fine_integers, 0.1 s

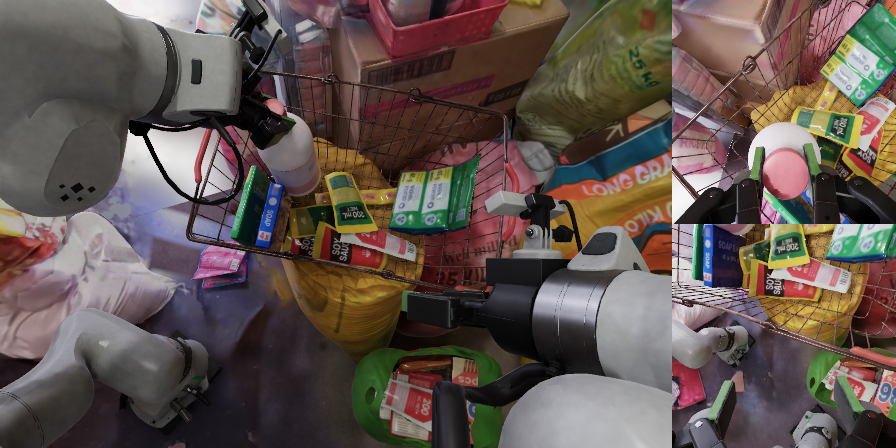R 346 -113 666, 2 51 -86, 64 -67 -38, 87. L 426 201 709, 63 -10 -77, -29 -95 -11, 37. Camera 184 -80 1122, 34 25 -91, 59 -81 0
34579,-11338,66585,-24732,-8882,-2711,8696,42623,20078,70934,-29094,4903,-10531,3718

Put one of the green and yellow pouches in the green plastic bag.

37865,-8694,67147,-25469,-9634,-2386,8750,42520,19635,78159,-28865,4491,-11027,0
